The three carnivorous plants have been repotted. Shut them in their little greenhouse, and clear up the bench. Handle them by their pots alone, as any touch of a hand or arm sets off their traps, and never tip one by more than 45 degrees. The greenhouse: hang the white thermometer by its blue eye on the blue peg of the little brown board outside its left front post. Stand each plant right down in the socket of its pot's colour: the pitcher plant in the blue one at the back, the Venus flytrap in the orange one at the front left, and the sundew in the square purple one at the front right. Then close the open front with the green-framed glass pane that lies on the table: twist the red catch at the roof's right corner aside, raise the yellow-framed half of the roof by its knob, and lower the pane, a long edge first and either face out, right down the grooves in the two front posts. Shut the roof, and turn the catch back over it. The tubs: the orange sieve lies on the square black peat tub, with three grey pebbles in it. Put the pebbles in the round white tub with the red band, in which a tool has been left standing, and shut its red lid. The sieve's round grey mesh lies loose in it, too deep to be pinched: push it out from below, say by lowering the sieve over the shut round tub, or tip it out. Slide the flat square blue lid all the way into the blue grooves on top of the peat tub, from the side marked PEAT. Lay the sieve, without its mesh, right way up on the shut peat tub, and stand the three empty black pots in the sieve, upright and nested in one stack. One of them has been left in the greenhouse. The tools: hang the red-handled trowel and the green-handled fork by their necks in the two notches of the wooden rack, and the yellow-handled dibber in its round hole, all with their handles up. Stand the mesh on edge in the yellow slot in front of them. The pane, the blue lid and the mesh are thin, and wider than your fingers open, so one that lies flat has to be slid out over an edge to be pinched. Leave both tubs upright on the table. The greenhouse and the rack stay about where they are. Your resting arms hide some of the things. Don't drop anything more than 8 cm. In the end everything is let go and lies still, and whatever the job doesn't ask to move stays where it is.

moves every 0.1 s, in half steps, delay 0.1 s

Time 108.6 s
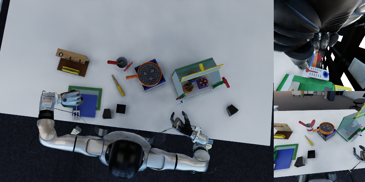C581 R555849275490493599600498510035e573819222 L432850294507595529600494493042e416800250

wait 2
L499516502
L499530504
L499542502
L496546499
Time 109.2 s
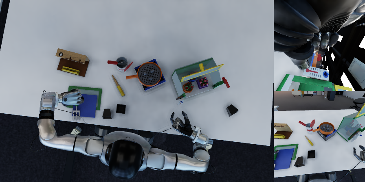C581 R555849275490493599600498510035e573819222 L432853295508595531600494493042e415802251

L498540499
L498534501
L499522498
L499512498e503498505
